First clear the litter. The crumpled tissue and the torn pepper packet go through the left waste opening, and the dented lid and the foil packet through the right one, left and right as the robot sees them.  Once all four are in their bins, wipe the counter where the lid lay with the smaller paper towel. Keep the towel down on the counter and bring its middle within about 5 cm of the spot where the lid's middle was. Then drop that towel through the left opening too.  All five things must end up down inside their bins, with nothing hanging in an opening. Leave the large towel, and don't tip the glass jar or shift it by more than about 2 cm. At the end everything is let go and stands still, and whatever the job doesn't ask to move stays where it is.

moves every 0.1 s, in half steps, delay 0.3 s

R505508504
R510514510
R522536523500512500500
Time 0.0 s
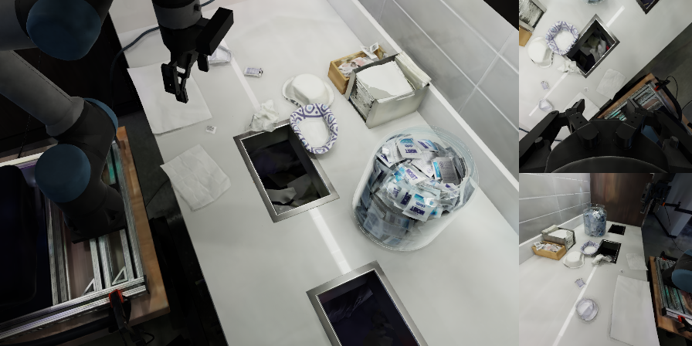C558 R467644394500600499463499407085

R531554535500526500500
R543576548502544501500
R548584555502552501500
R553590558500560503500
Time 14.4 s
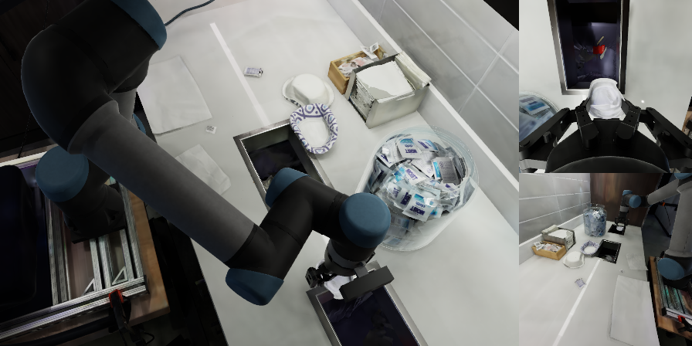C558 R544707310500600500408500460061

R553558435
R528558466
R515546481
R505524494500502500524
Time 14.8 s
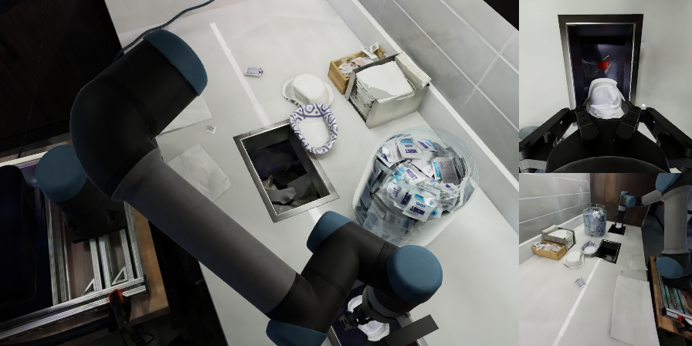C558 R557714294500600500408500461061

R503512497500500500524
R500504500500500500524
R500502500500500500514
hold
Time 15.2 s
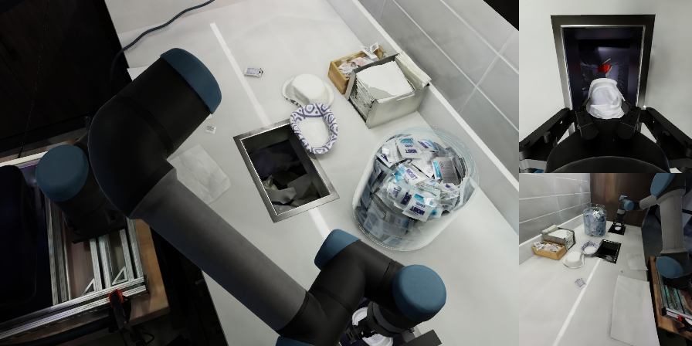C558 R559719291500600500408500461071

hold
hold
hold
hold
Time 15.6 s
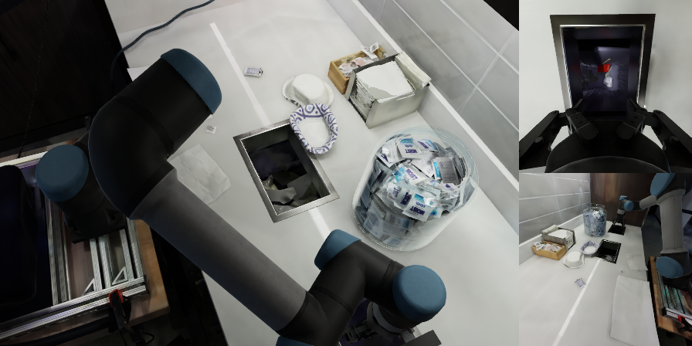C558 R559719292500600500408500461085

R499484502
R496468505
R483448525500498500494
R472436544498496499494
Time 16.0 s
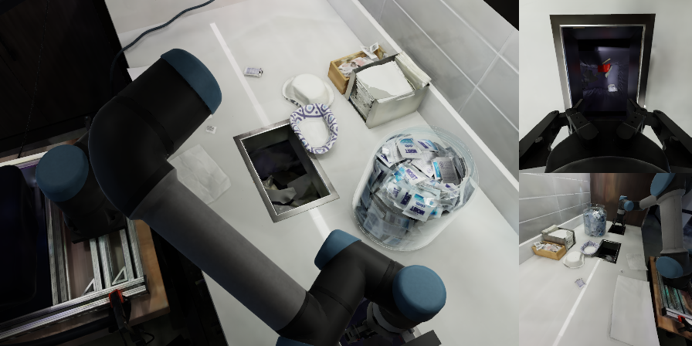C558 R559719292500600500408500461085

R450440578498490499491
R436452598498486499500
R420474618500482500493
R418482624500482500500
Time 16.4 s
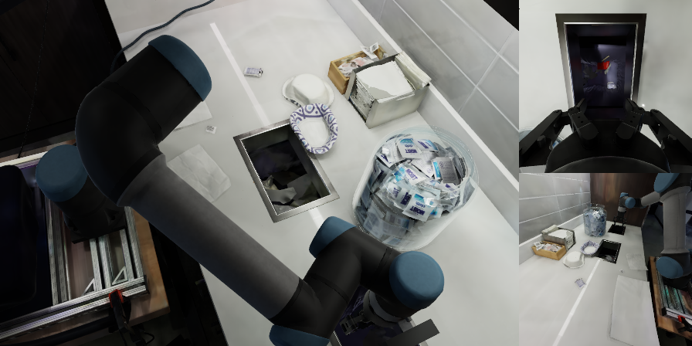C558 R554710298500600500409500459078

R414492629500478500493
R416492630500476497500
R414494629500472497494
R414494629498472499500
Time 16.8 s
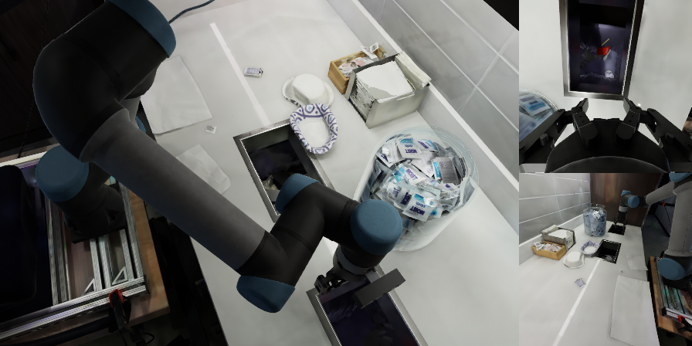C558 R540708319499600500414499449071

R414494629500472500494
R414494629500472500500
R414494629501470498500
R414496629498470499500
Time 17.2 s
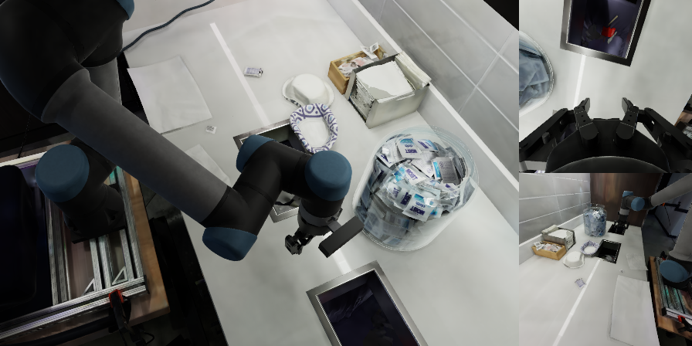C558 R524707342499600500423500436064

R414496629498470499500
R412496627498470499500
R412496627500470500500
R411498629500470500500
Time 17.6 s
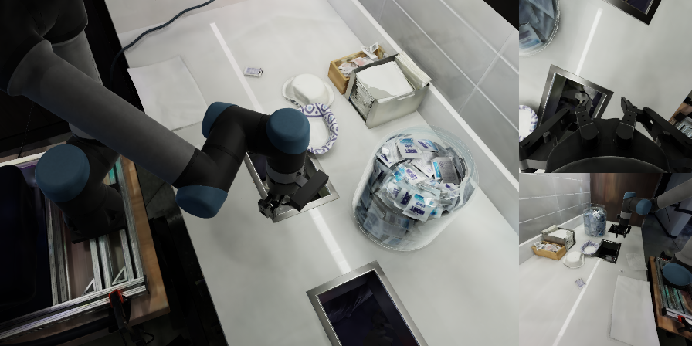C558 R509707364499600500436500423061

R411498629500472500500
R410498628501472498500
R411498626501476498500
R411498626500478500500
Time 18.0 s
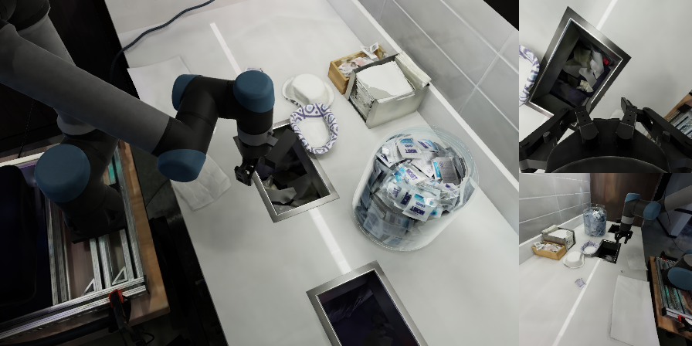C558 R493707387499600500451500413061

R410504628500480500500
R410508628500480500500
R421524611500484500500
R432534594500488500500
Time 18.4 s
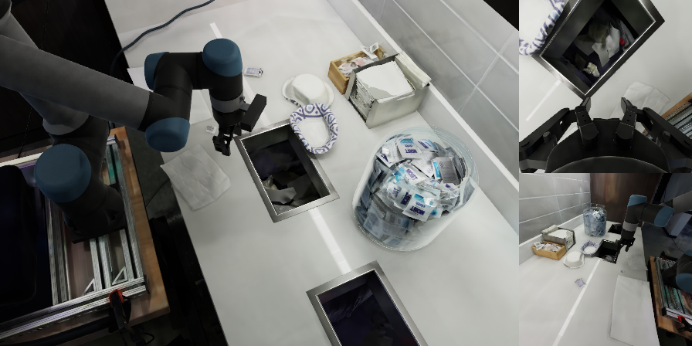C558 R478707409500600500464500407061

R458542556
R475538531
R491524508
R493510505
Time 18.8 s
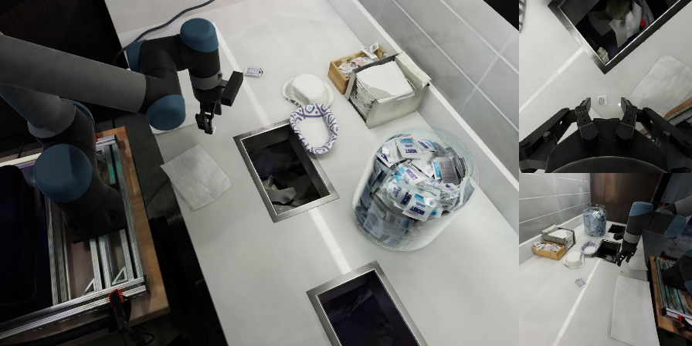C558 R466712427500600500472500404061

R496502502
R496500502
hold
hold
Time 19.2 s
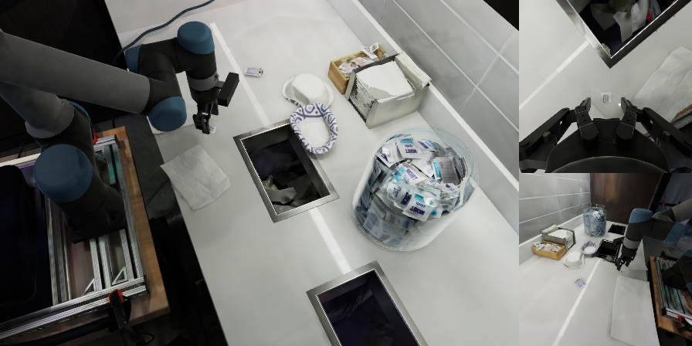C558 R465715428500600500472500404061

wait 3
R498510499500494500482
R500518497500490500482
R501526498500488500480
R501526498500492500500
R501522498
R501514498
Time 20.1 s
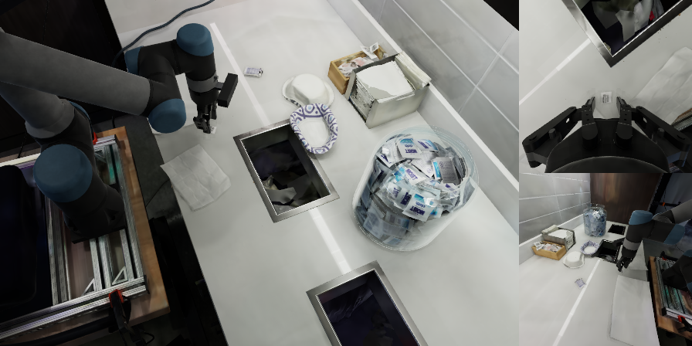C558 R465717427500600500476500403043

R501506498
R501504498
hold
hold
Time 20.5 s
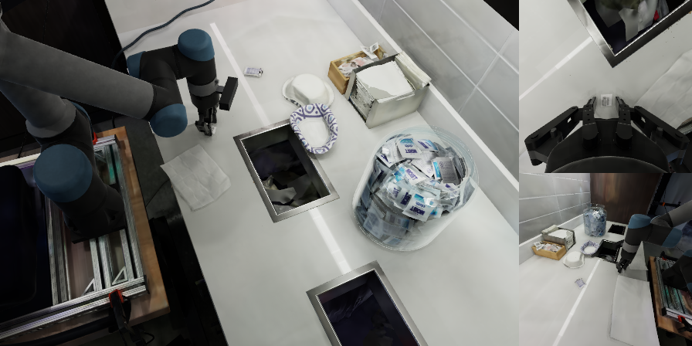C558 R465720427500600500478500402040

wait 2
R500502500500500500468
R500500500500500500468
R500500500500500500471
R500500500500500500486
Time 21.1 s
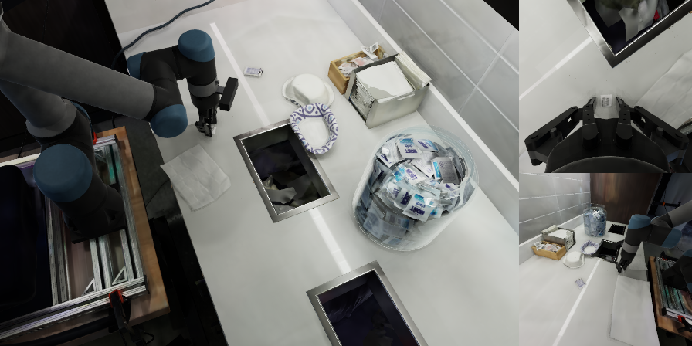C558 R465720427500600500478500402037

R500498500500500500486
R500498500500500500486
R500500500
R500500500
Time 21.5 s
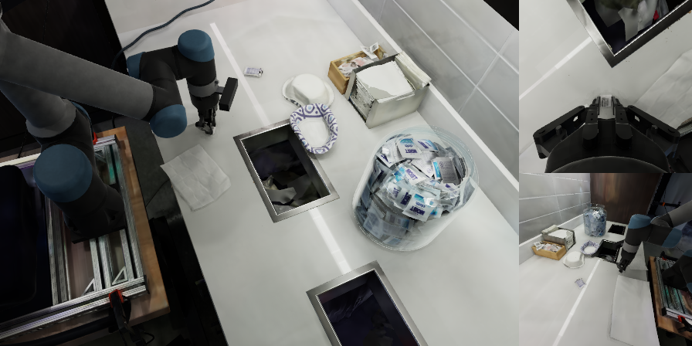C558 R465720427500600500478500402022

hold
R498496499
hold
hold
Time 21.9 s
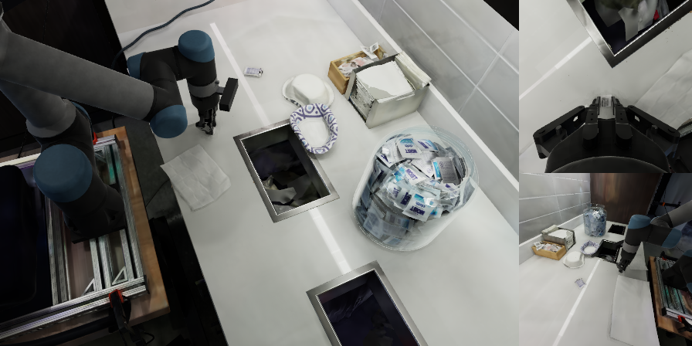C558 R464720427500600500478500402022

R504482498
R509466495
R541452481
R571448470
R610460453
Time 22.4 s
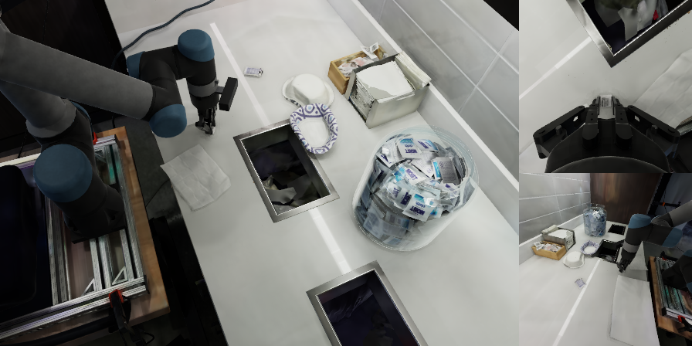C558 R465718427500600500478500402022

R628472444
R641494437
R641502437
R622524444
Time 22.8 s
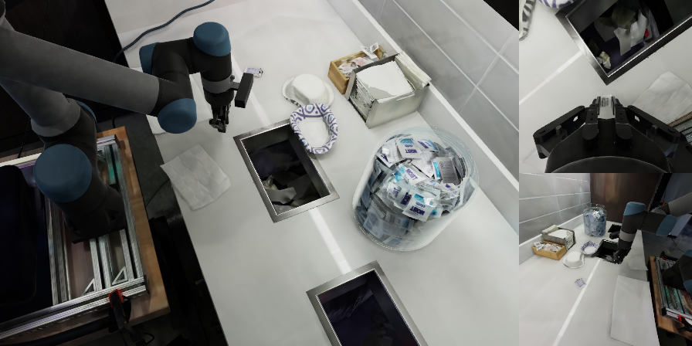C558 R481711419500600500478500402022

R605536453
R563542473
R537538486
R511522496500500500538
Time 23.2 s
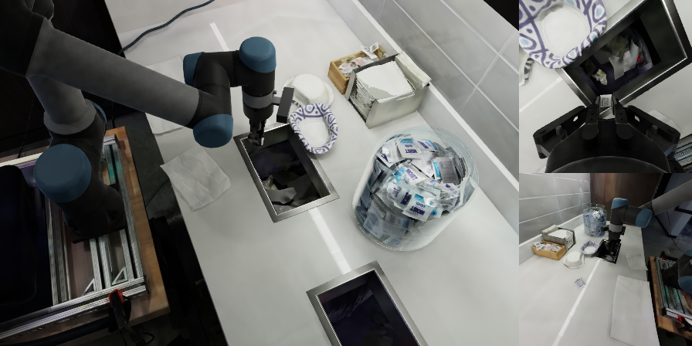C558 R503714409500600500478500402022

R507510498500500500538
R503500500500500500538
R503498500500500500526
R503498500500500500512
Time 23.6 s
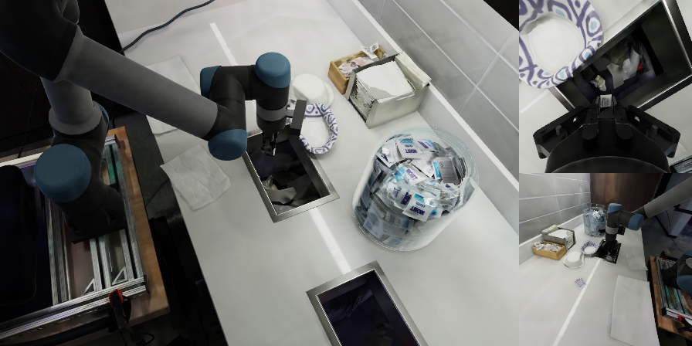C558 R507719407500600500478500402034

hold
hold
hold
hold
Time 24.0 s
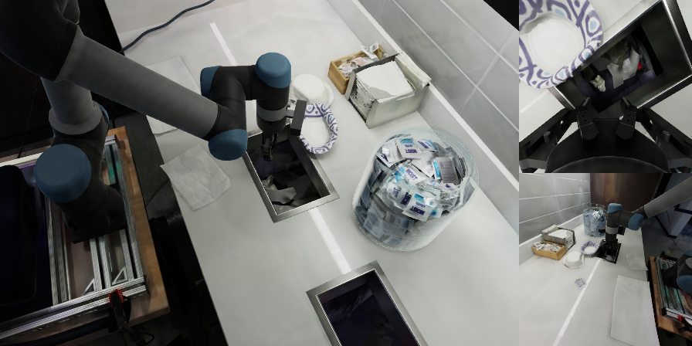C558 R507719407499600500478500402060

R500488503
R499474504
R496454520500514500508
R494444536498526499508
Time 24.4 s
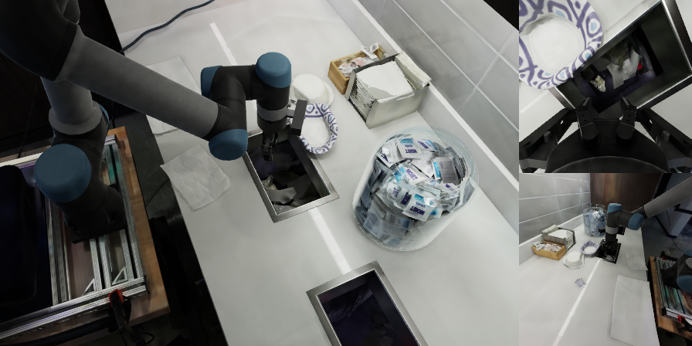C558 R507719407500600500478500402060

R489446568498542499511
R485454588500548497500
R479470615501560498507
R476480625501566498500
